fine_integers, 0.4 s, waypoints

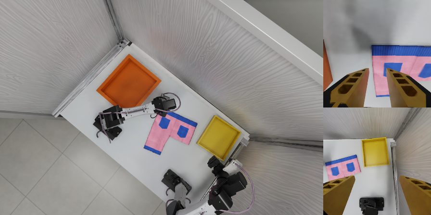R 274 -358 319, 50 -2 -86, -2 -100 1, 94. L 303 85 70, 0 -6 -100, 28 -96 6, 34. Camera 235 24 1254, 8 6 -100, 63 -78 0
27449,-35838,31923,30179,-230,8133,9393,30303,8467,7032,30525,4294,-83,3357

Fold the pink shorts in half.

27458,-35836,31942,30175,-229,8148,9400,29881,9292,7150,30588,4115,-10,3462
